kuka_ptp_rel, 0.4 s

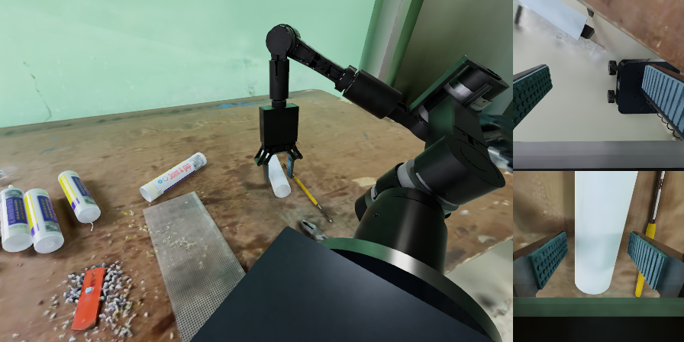R joints 25 5 -98 102 119 54, 351 -493 32, -10 7 -99, -60 -80 1, 64. L joints -41 24 -90 70 -126 150, 372 431 140, 1 -2 -100, -1 -100 2, 84. Torso joints 27. Base. Head -52 35. Camera 83 -43 435, 49 -64 -59, -79 -61 0

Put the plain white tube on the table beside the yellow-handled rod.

R: PTP_REL {A1 5.15, A2 10.40, A3 11.13, A4 2.03, A5 4.44, A6 4.47}
R: GRIP(66.0)
SET_base({forward 0.1, left 0.0, turn_left -0.10})
